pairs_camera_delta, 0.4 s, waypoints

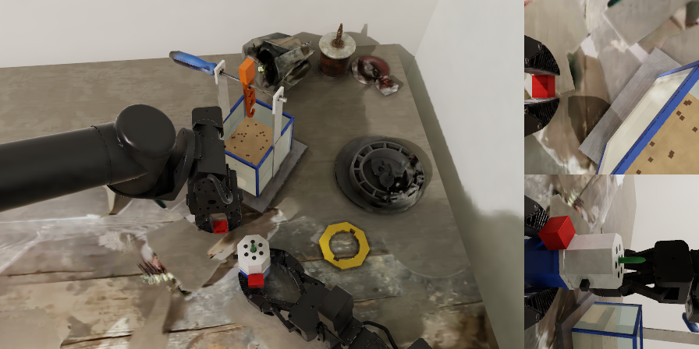R -14 167 765, -74 -47 48, 66 -65 38, 53. L -79 92 792, 0 49 87, 99 -9 6, 26. Camera 777, 0 -50 -86

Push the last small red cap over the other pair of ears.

R: position x=+0 y=+0 z=+0 rotation rx=+0.0 ry=-0.4 rz=+0.3 grip=-41 | L: position x=+51 y=-30 z=-59 rotation rx=+6.0 ry=-5.1 rz=-6.7 grip=-26
